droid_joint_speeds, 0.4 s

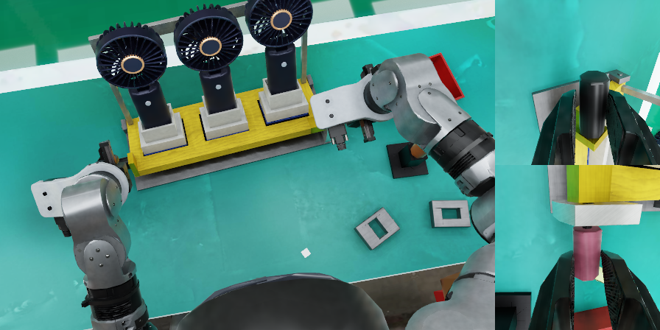R joints -54 -53 49 14 -8 19 67, 321 -182 47, 15 17 -97, 98 8 16, 18. L joints -18 9 7 -20 -95 -5 88, 300 186 60, 51 4 -86, 86 7 51, 19. Camera 98 16 731, 24 -4 -97, -17 -99 0

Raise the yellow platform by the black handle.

[-0.01, 0.01, 0.00, 0.02, 0.01, -0.03, 0.00, 1.00, -0.06, 0.01, 0.00, 0.02, 0.01, -0.01, 0.06, 1.00]
